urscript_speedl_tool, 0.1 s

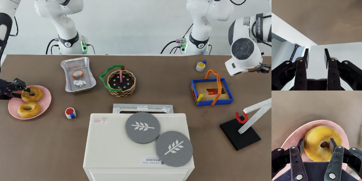R -523 858 606, 42 84 34, 80 -52 30, 54. L 573 709 661, 59 70 39, -73 26 63, 34. Camera 887, 2 80 59, 100 -3 0

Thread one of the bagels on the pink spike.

speedl(in_tool([0.000, 0.000, 0.000, 0.00, 0.00, 0.00]), a=5) # right
rq_move(97) # right
speedl(in_tool([0.000, 0.000, 0.000, 0.00, 0.00, 0.00]), a=5) # left
rq_move(157) # left
